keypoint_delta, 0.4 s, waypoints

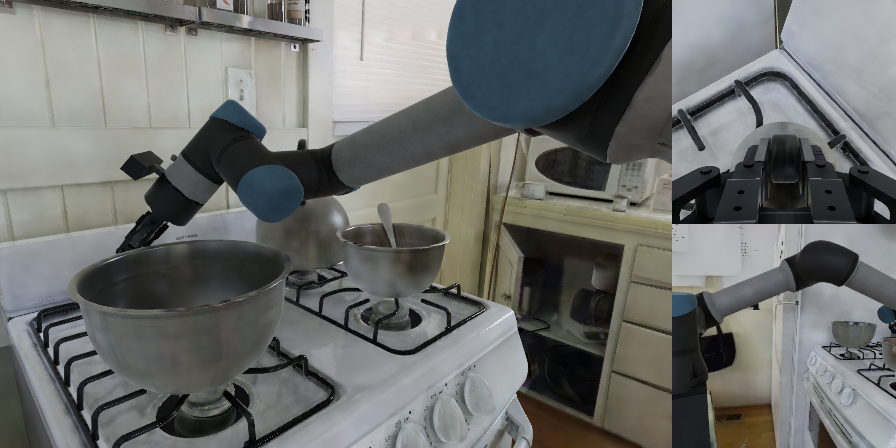R -332 211 620, -67 73 -9, -13 0 99, 16. Camera 315, 0 23 97, 100 0 0

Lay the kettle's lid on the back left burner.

R501510500498500516502501484
